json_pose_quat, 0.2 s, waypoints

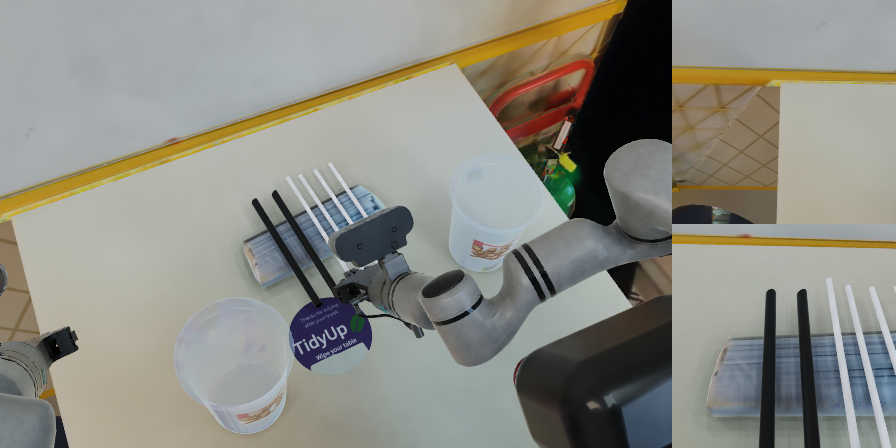R 433 14 58, 62 6 -79, 10 -99 1, 5. L 396 394 267, 57 2 -82, 3 -100 0, 19. Camera 7 233 973, 48 -22 -85, -41 -91 0
{"right": {"position": [0.433, 0.014, 0.058], "rotation": [0.014, -0.944, -0.048, -0.327], "gripper": 0.005}, "left": {"position": [0.396, 0.394, 0.267], "rotation": [0.004, -0.954, -0.013, -0.301], "gripper": 0.019}}

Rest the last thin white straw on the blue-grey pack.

{"right": {"position": [0.432, 0.014, 0.048], "rotation": [0.014, -0.945, -0.045, -0.325], "gripper": 0.002}, "left": {"rotation": [0.005, -0.954, -0.013, -0.301], "gripper": 0.020}}
